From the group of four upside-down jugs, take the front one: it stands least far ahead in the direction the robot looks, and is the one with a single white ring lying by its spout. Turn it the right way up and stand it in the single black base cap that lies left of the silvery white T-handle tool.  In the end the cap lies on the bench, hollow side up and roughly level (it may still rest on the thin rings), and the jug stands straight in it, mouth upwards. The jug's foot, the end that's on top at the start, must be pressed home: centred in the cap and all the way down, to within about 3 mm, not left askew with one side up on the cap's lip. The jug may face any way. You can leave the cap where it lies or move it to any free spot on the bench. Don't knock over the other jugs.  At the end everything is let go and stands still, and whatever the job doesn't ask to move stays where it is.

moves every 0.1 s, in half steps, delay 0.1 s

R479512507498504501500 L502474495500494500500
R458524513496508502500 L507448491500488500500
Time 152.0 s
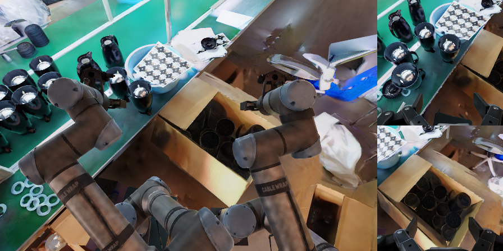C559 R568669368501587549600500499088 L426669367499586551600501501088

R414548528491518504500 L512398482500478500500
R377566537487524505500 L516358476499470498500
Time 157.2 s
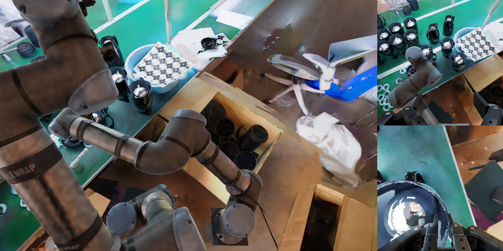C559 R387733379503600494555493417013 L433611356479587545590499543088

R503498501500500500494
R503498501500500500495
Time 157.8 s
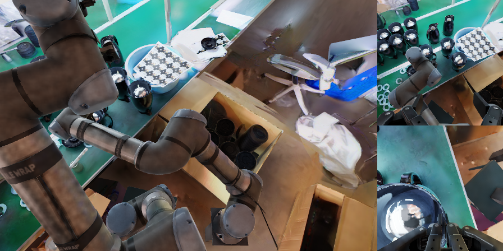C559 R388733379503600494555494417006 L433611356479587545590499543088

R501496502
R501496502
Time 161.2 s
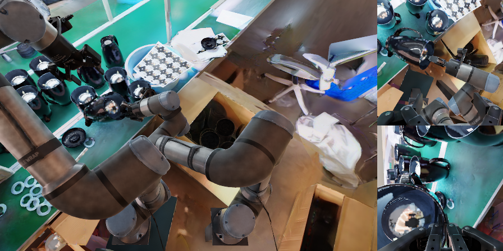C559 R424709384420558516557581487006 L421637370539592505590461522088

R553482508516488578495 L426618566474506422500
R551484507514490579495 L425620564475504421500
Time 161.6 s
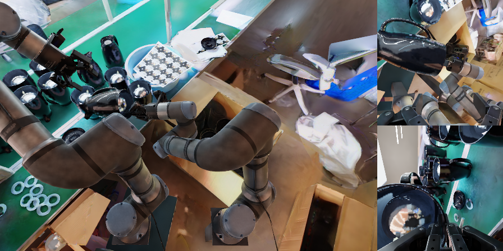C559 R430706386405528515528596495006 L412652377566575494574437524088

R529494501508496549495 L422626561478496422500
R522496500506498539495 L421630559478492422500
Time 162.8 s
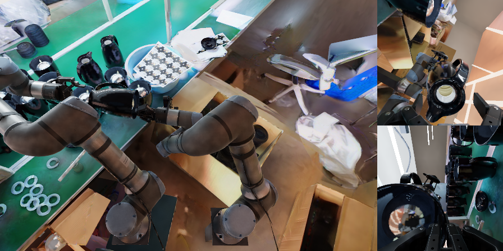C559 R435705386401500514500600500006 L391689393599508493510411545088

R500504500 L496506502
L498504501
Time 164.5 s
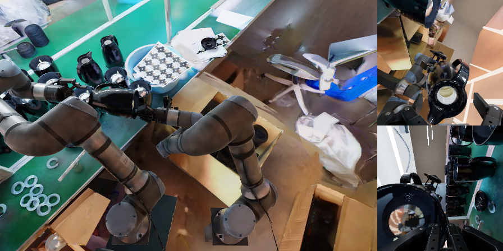C559 R435705386401500514500600500006 L393690393600506494508410543088

L565496490
L551492483
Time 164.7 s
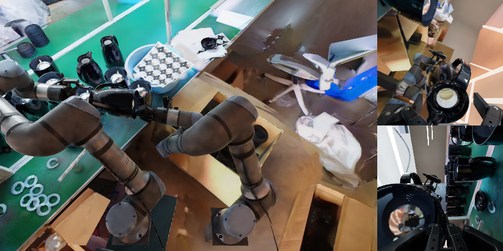C559 R435705386401500514500600500006 L397690393600506494508409541088

L538488473
L528486469
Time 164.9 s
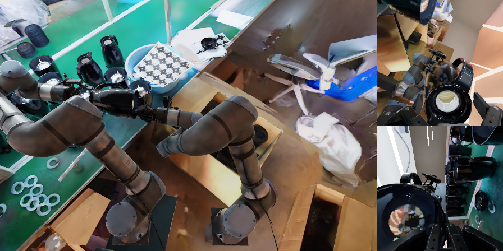C559 R435705386401500514500600500006 L400690392600506494508409541088

L523484466
L521488474
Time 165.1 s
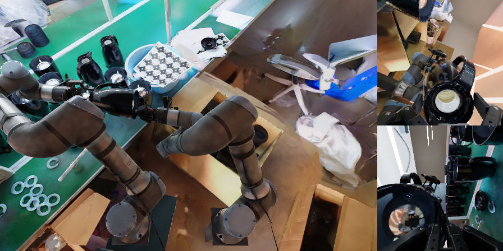C559 R435705386401500514500600500006 L402689390600506494508409540088

L525492483
L519494490501500502460
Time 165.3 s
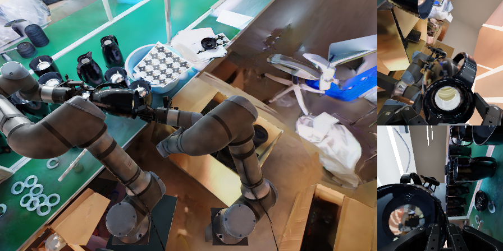C559 R435705386401500514500600500006 L404688388600506494508409540088

L515496494501500502460
L510498498501500502460
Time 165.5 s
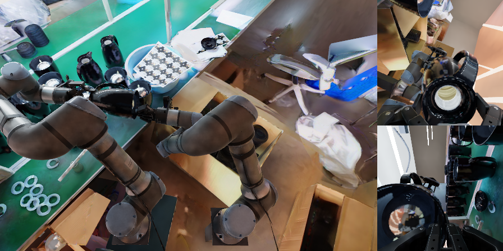C559 R435705386401500514500600500006 L404688387600506494508409540088

L506498500
L506498500500500500460
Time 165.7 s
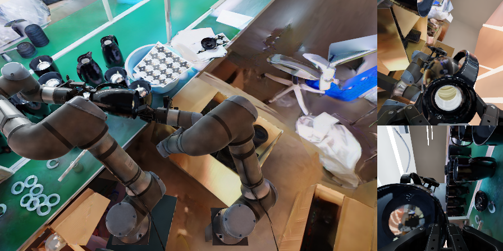C559 R435705386401500514500600500006 L405688387600506494508409540083

L504498500500500500460
L504496500500500500460
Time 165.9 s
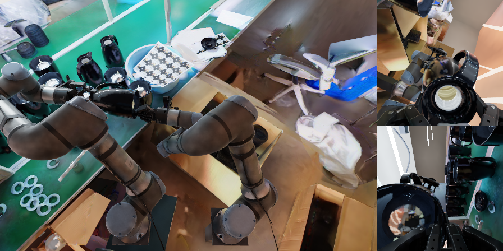C559 R435705386401500514500600500006 L405688387600506494508409540083

L504496498
L504496498
L504496498
L504496498
L504496498
L504496498
L504496500
L504496500
L504496500
L504496500
L504496500
L504496500
L504496500
L504496498
L504496498
L504496498
L504496500
R498498501500500500521 L504496500
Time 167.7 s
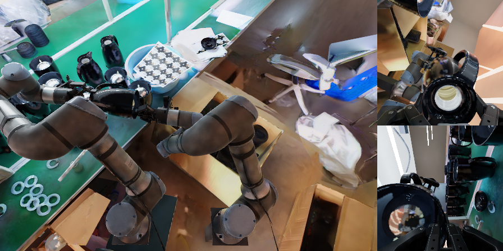C559 R435705386401500514500600500006 L405688387600506494508409540083

R498500501500500500521 L504496500
R498498501500500500521 L504496500
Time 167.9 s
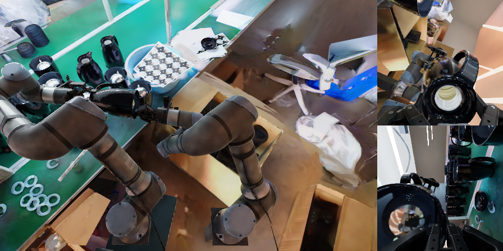C559 R435705386401500514500600500006 L405688387600506494508409540083

R498500501500500500521 L504496498
R499500498500500500509 L504496498
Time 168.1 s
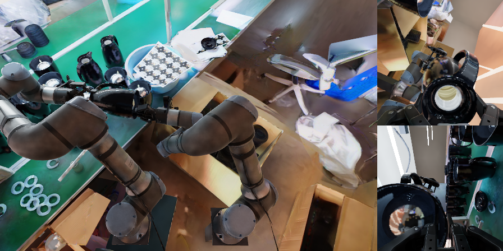C559 R435705386401500514500600500022 L405688388600506494508409540083

R500500500 L500500500
hold
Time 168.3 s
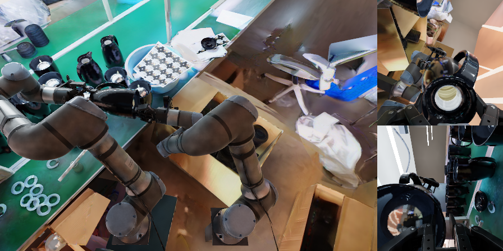C559 R435705386401500514500600500027 L405688388600506494508409540083

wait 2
R513500499 L494500500
R523500497 L486500502
R547500493 L468498502
R570502490 L453496502
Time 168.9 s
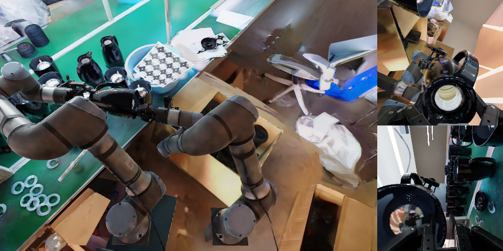C559 R436705386401500514500600500027 L405688388600506494508409540083

R584502488 L446496501498496510490
R594502486 L444498500496494521490
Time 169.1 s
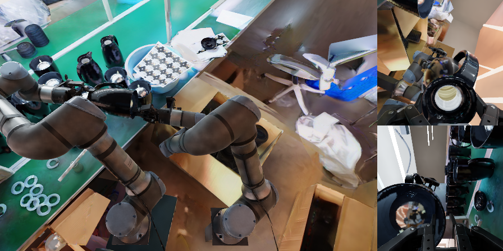C559 R440705385401500514500600500027 L402688388600507494509409540083

R588502487 L436498497492492538490
R578502489 L428500494489490552490
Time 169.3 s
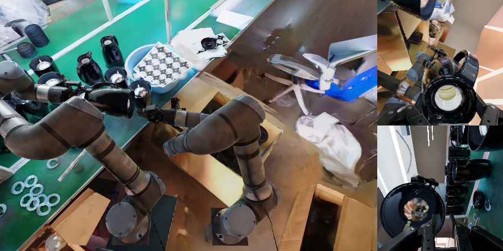C559 R445705385401500514500600500027 L399688388599510495511409541083

R555502492 L419498489490488563490
R536502493 L413498485488486570490
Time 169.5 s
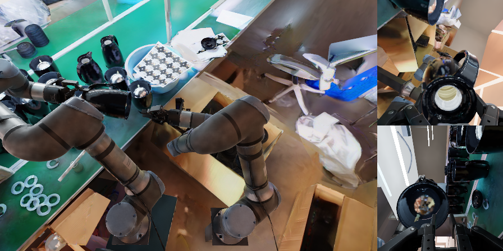C559 R450705384401500514500600500027 L395688388598519496519412543083

R520500496 L409500480488486575490
R510500498 L407500474488486575490
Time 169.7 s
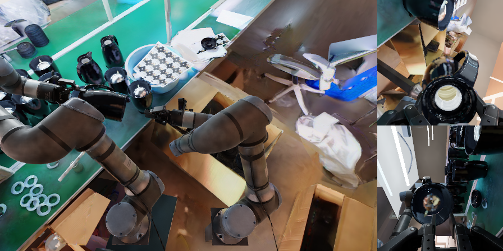C559 R452705384401500514500600500027 L390688387594533498530416546083

R506500498 L405504471487486577490
L404506469487484577490
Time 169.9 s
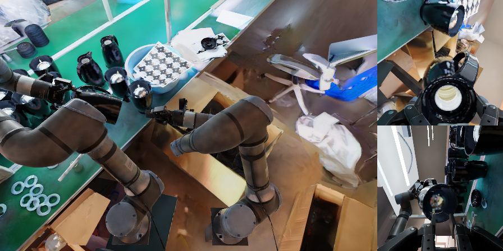C559 R453705384401500514500600500027 L384689386588547499542423548083

L407512465487484577490
L407516465489484576490
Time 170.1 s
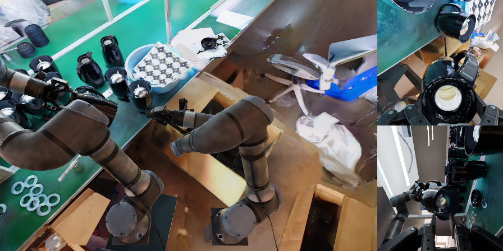C559 R453705384401500514500600500027 L379689384579561500552432552083

L411520464488486575490
L414526465488486575490
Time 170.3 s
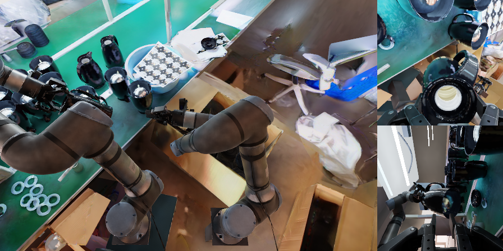C559 R453705383401500514500600500027 L373690382568573500561443555083

L419534467488486575490
L422540470487486577490
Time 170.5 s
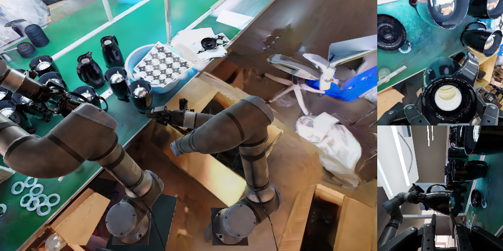C559 R453705383401500514500600500027 L368692380556583500567454558083

L431548475487486577490
L435556480487486577490
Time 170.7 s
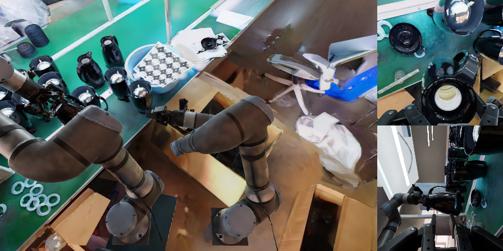C559 R454705383401500514500600500027 L363695378543590499572467561083

L444566485489486576490
L450574491489486576490
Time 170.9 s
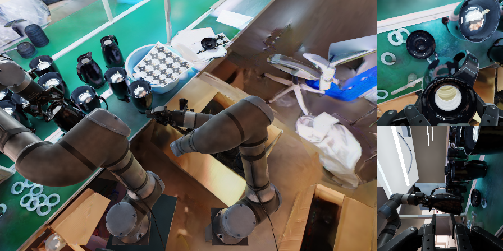C559 R454705383401500514500600500027 L358699376524597496575484564083

L462586498493488560490
L472596505495490544490
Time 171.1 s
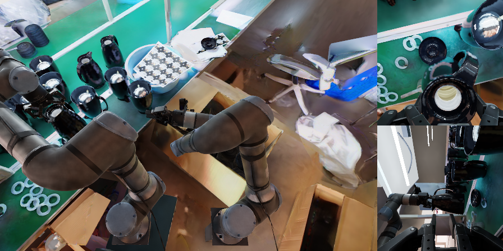C559 R454705383401500514500600500027 L356703376512599495575494566083

L484590509498494525490
L492580512499496513490
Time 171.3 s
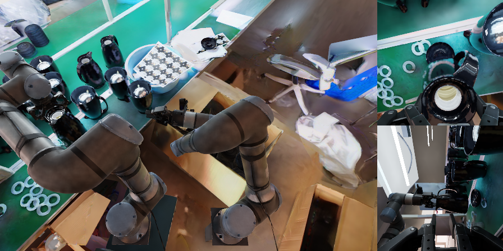C559 R454705383401500514500600500027 L353710376501600494573504568083

L498556510499498507490
L499538507
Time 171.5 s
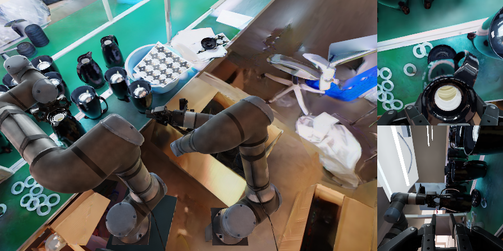C559 R454705383401500514500600500027 L353713377499600493573506568083

L499520503
L500510500
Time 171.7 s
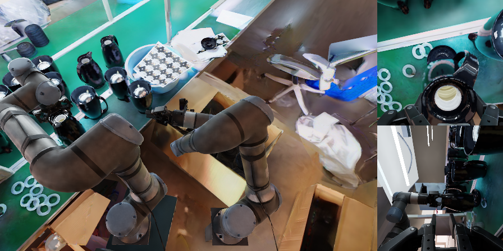C559 R454705383401500514500600500027 L353716377498600493573506569083

L500506500
hold
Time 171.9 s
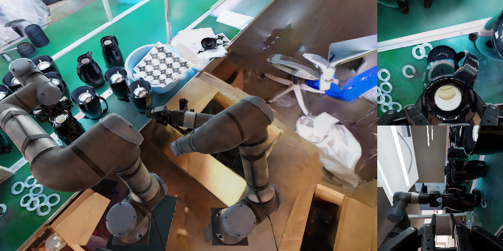C559 R454705383401500514500600500027 L353716377497600493572507569083

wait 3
L488508507
L472516516
L462522527
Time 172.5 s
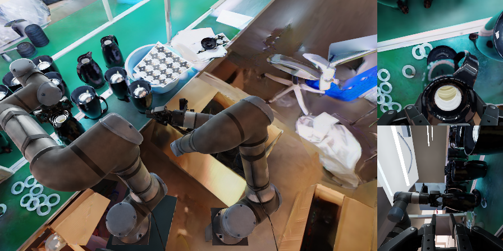C559 R454705383401500514500600500027 L353717378498600493572507569083

L454522535
L456524536
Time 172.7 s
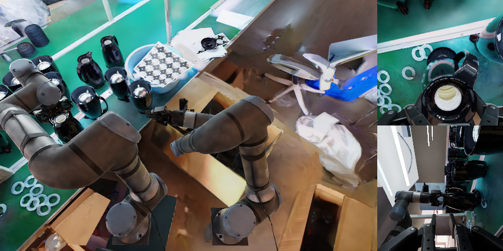C559 R454705383401500514500600500027 L351719379498600493572507569083

L461524532
L472524525
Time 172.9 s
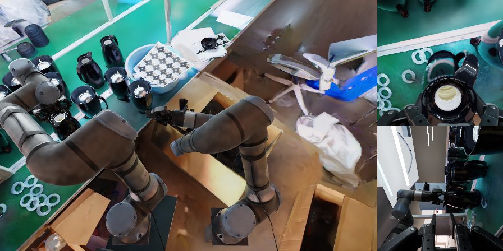C559 R454705383401500514500600500027 L348720381498600493572507569083

L479524517
L486522513
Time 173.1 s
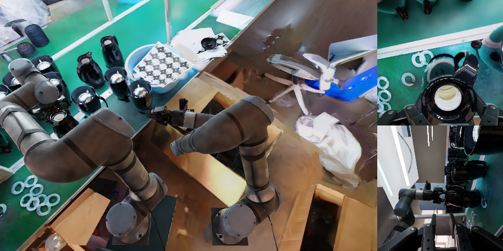C559 R454705383401500514500600500027 L346722383498600493572507569083

L492520506
L494518502
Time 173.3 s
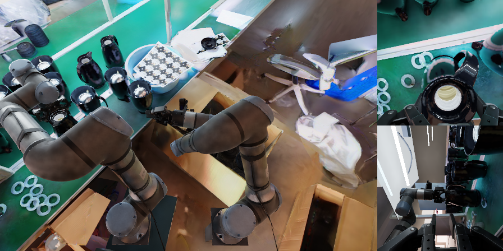C559 R454705383401500514500600500027 L345723384498600493572507569083

L496518502
L497518499
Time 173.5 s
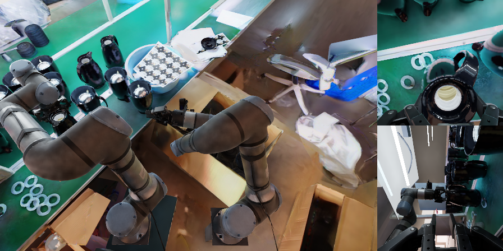C559 R454705383401500514500600500027 L345724384497600493572507569083

L497516499
L499516498
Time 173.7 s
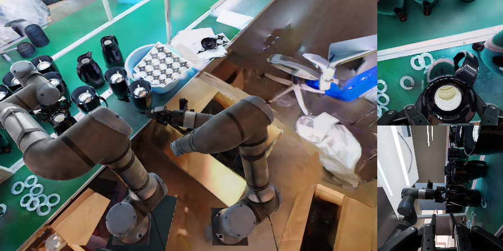C559 R454705383401500514500600500027 L345726384497600493572507569083

L499516498
L499512498
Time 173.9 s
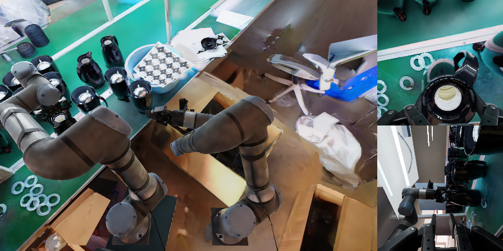C559 R454705383401500514500600500027 L345726384497600493572507569083

L499510498
L499506498
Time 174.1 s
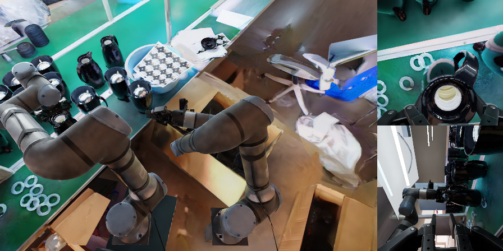C559 R454705383401500514500600500027 L345727384497600493572507569083

hold
hold
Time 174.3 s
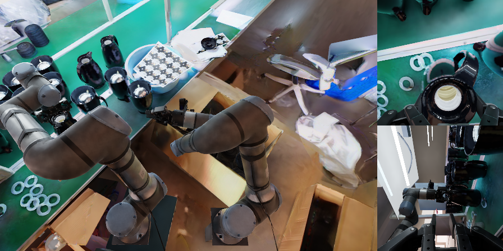C559 R454705383401500514500600500027 L345727384497600493572507569083

L500494500
L500486500
L500480500
L500474500
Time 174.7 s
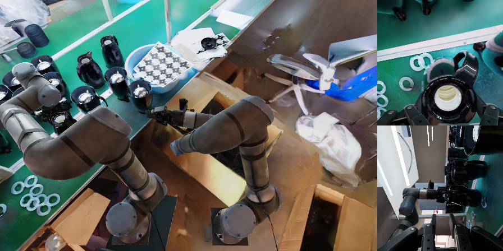C559 R454705383401500514500600500027 L345727384497600493572507569083

L499476503
L500480500
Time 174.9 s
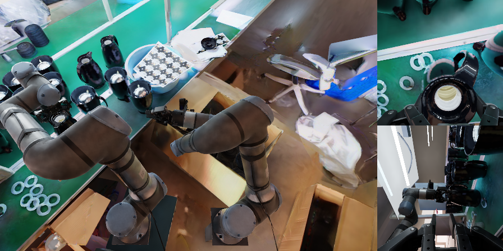C559 R454705383401500514500600500027 L345727384498600493573507569083

L500484500
L500488500
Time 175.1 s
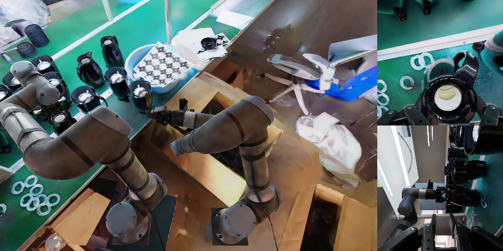C559 R454705383401500514500600500027 L345726384498600492573507569083

L500490500
L498490501
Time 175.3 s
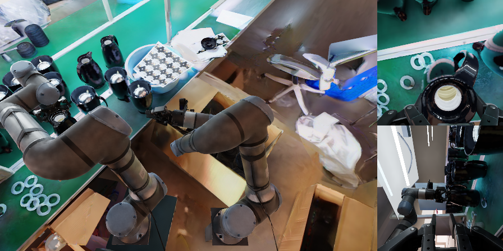C559 R454705383401500514500600500027 L345725384498600493573507569083

L498492501
L498494501
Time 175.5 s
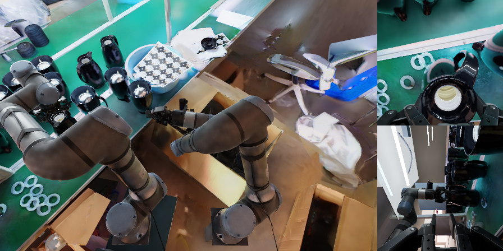C559 R454705383401500514500600500027 L345725384498600493572507569083

L500496500
hold
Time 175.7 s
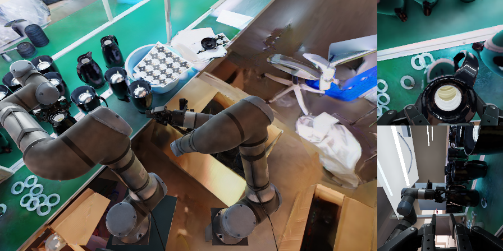C559 R454705383401500514500600500027 L345724384497600493572507569083

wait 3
L500506500
L500514500
L500518500
L499520498
L499518498
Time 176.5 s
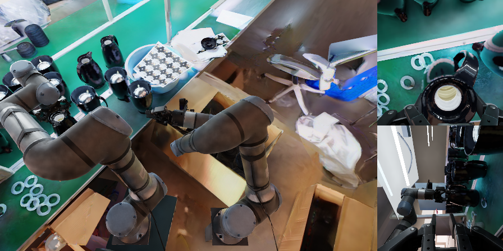C559 R454705383401500514500600500027 L345725384497600493572507569083

L499516498
L497514499500500500514
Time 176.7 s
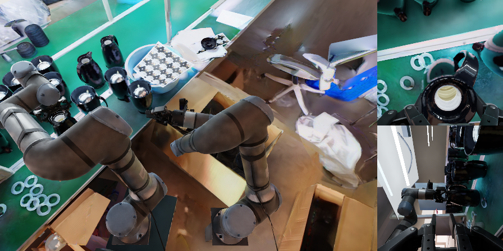C559 R454705383401500514500600500027 L345726384497600493572507569083

L498510501500500500505
L500508500500500500505
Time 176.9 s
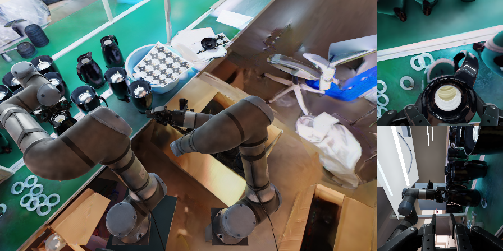C559 R454705383401500514500600500027 L345726384497600493572507569083

L500508500499500498505
L500506500499500498505
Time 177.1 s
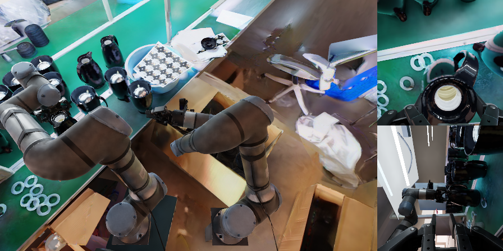C559 R454705383401500514500600500027 L345726384497600493572507569085

L500506500
L500506500
